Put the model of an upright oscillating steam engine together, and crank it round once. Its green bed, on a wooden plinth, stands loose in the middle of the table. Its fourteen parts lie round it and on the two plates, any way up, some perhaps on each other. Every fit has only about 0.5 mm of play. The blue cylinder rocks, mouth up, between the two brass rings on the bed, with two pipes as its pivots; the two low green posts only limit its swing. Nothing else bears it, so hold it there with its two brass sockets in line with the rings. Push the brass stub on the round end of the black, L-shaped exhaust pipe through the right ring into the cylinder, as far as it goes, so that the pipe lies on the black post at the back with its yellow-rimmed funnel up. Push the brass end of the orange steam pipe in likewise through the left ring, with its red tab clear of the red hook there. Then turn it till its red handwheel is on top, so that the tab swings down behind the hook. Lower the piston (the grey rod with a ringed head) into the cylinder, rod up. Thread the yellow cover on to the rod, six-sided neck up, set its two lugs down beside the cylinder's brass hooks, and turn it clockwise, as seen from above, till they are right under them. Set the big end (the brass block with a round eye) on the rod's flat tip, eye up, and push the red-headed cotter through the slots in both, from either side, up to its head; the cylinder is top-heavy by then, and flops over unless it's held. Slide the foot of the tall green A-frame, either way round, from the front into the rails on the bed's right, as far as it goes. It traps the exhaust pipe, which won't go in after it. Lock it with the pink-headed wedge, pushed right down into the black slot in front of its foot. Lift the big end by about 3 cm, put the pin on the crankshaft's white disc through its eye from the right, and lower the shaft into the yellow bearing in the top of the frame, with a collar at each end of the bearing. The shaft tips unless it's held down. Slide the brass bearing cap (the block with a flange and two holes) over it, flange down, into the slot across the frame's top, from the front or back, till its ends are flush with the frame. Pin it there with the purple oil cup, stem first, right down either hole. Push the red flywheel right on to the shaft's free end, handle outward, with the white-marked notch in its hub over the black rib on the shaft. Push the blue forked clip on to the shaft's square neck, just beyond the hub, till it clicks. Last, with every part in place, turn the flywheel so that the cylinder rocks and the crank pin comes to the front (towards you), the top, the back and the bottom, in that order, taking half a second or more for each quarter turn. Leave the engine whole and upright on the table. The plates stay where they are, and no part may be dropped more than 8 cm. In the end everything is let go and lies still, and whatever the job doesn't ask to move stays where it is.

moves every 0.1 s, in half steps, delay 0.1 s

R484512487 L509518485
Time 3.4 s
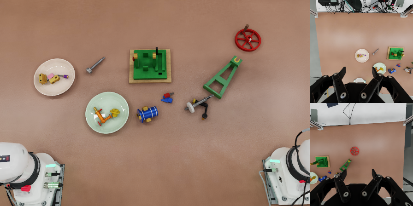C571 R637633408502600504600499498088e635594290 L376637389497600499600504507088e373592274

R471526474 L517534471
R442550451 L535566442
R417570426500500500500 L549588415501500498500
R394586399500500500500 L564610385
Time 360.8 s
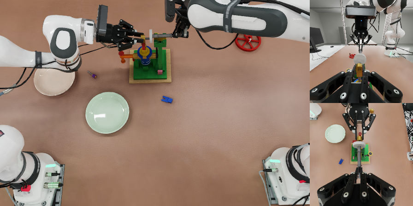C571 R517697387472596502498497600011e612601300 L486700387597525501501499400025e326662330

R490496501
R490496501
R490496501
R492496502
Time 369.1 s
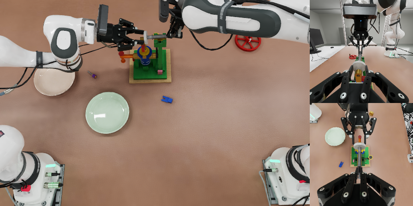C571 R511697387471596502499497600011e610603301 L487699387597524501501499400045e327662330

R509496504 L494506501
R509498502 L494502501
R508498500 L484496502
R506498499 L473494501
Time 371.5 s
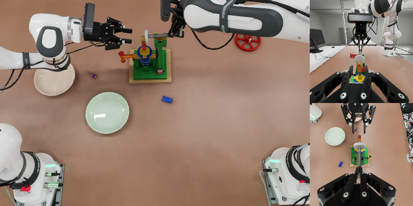C571 R513696388470595503499497600011e611602301 L475697387597524501501500400045e318661323

hold
hold
hold
hold
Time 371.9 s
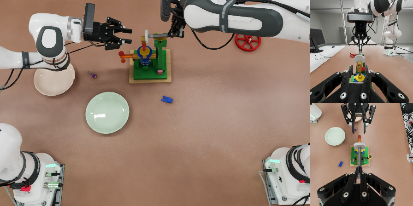C571 R513696388470595503499497600011e611602301 L475697387597525501501500400045e318661323

R500500500499500502490
R500502500497500505490
R500504500498498507490
R500504498498498507490
R497504497500500508490
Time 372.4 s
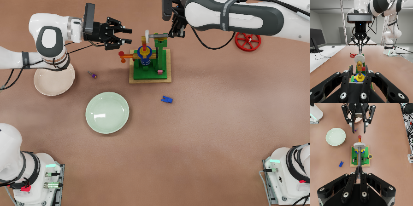C571 R513697388469595501499498600011e611602301 L475697387597525501501500400045e318661323

R497504497500500508490
R495504495498500509490
R495504495498500509490
R495504497498500509490
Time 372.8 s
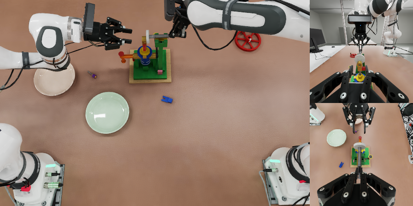C571 R514697387465594500498499600011e612602301 L475697387597525501501500400045e318661323

R495506497498500509490
R495506497500500508490
R495506497500500506490
R495508497
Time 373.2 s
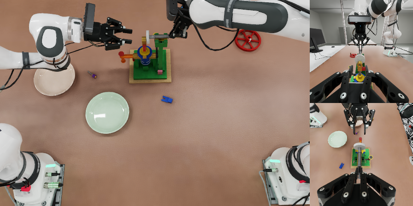C571 R514698387461592500498500600011e613601301 L475697387597525500501499400045e318661323

R495508497
R493508498
R493508498
R491506498
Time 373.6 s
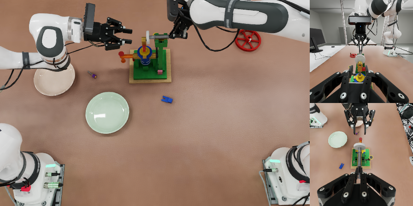C571 R514698387461592500498500600011e613601301 L475697387597525500501499400045e318661323

R487506499
R485506500
R483506498
R484508500
R484510500500500500490
R484510500500500498490
R484512500499500496490
R485512500500500494490
R485514500500500492490
R485514500499500490490
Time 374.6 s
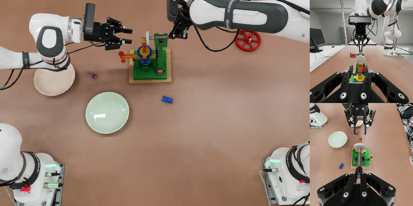C571 R514698387461592500497499600011e613601301 L475697387597525501501499400045e318661323

R485514500499500488490
R485514500498500490490
R485514500498500490490
R487516499496500493490
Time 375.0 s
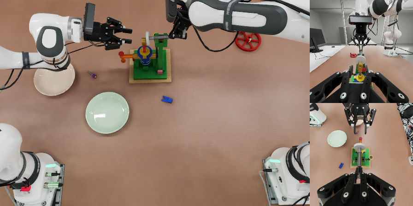C571 R513698387462593501497498600011e613601300 L475697387597525501501499400045e318661323

R487516499496502493490
R488516501496500493490
R490514501
R492510502
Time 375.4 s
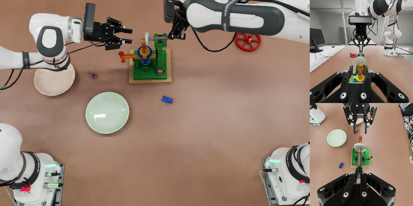C571 R513699387465594500498499600011e612602301 L475697387597525501501499400045e318661323

R494510501
R496510501
R498510500
R498508500
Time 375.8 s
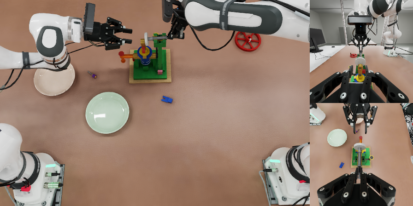C571 R512699387466594499497500600011e611603302 L475697387597525501501499400045e318661323

R498508500
R498506500
R498504500
hold
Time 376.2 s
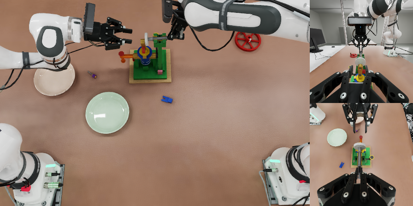C571 R512700387466594499497501600011e611603303 L475697387597525501501499400045e318661323

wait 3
R500496500
R500496500
R500494500
R500494500
R500500500499502504490
R500506500498500507490
R500510500496500509490
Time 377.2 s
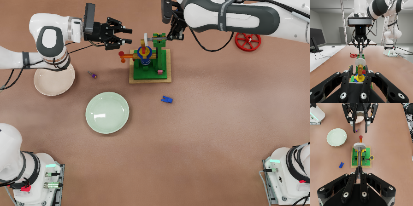C571 R512701387466594499497500600011e610603303 L475697387597525501501499400045e318661323

R500516500496500509490
R500516500496500509490
R500508500496498509490
R500504500496498507490
